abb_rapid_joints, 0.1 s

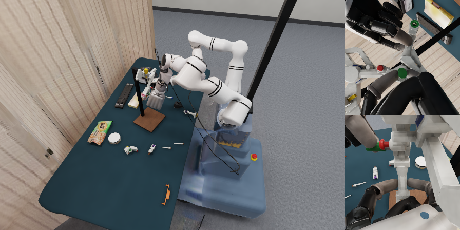R joints 82 -86 24 -113 6 91 2, 462 0 250, 32 82 -47, 93 -36 1, 14, tips 14 97 113, 4 114 148, -8 77 94, -25 82 78, -43 76 77. L joints -109 -52 -14 -85 -118 61 29, 436 48 295, 66 -68 -30, 21 56 -80, 11, tips 16 97 111, 44 110 138, 34 76 79, 51 74 70, 61 81 51. Camera 133 785 1053, 15 -63 -76, -97 -24 0
T_ROB_R: MoveAbsJ [81.8,-86.1,23.7,-113.2,6.2,91.0,1.6], vmax, fine, tool0;
T_ROB_R: g_MoveTo 13.9;
T_ROB_R: Set_thumb [14.3,96.6,113.3];
T_ROB_R: Set_index [4.5,114.4,148.1];
T_ROB_R: Set_middle [-8.0,77.4,93.8];
T_ROB_R: Set_ring [-24.7,81.6,77.5];
T_ROB_R: Set_little [-43.2,75.6,77.1];
T_ROB_L: MoveAbsJ [-109.0,-51.6,-13.8,-85.0,-118.4,60.7,28.8], vmax, fine, tool0;
T_ROB_L: g_MoveTo 11.2;
T_ROB_L: Set_thumb [16.1,97.1,110.7];
T_ROB_L: Set_index [43.5,109.5,138.4];
T_ROB_L: Set_middle [34.2,75.6,78.7];
T_ROB_L: Set_ring [50.9,74.4,69.8];
T_ROB_L: Set_little [60.8,80.5,51.3];

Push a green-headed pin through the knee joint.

T_ROB_R: MoveAbsJ [81.7,-86.1,23.7,-113.3,6.3,90.9,1.6], vmax, fine, tool0;
T_ROB_R: g_MoveTo 5.5;
T_ROB_R: Set_thumb [14.3,96.4,114.1];
T_ROB_R: Set_index [4.5,113.9,148.0];
T_ROB_R: Set_little [-43.2,75.6,77.0];
T_ROB_L: MoveAbsJ [-108.8,-52.7,-14.3,-82.1,-119.1,61.9,30.7], vmax, fine, tool0;
T_ROB_L: g_MoveTo 2.0;
T_ROB_L: Set_thumb [16.2,97.0,111.2];
T_ROB_L: Set_index [43.5,109.1,138.2];
